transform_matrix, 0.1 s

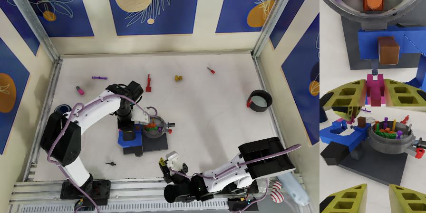R 100 -27 93, 83 46 -31, 48 -87 1, 22. L 248 131 98, -2 0 -100, -100 -8 2, 18. Camera -175 -7 977, 51 0 -86, -3 -100 -1
right matrix: 0.268 0.484 0.833 0.100 0.163 -0.875 0.456 -0.027 0.949 0.014 -0.314 0.093; gripper: 0.022
left matrix: 0.076 -0.997 -0.016 0.248 -0.997 -0.076 0.002 0.131 -0.003 0.016 -1.000 0.098; gripper: 0.018

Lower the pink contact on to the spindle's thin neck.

right matrix: 0.268 0.484 0.833 0.101 0.163 -0.875 0.456 -0.027 0.949 0.014 -0.314 0.093; gripper: 0.021
left matrix: 0.079 -0.997 -0.014 0.249 -0.997 -0.079 0.002 0.131 -0.003 0.014 -1.000 0.091; gripper: 0.000
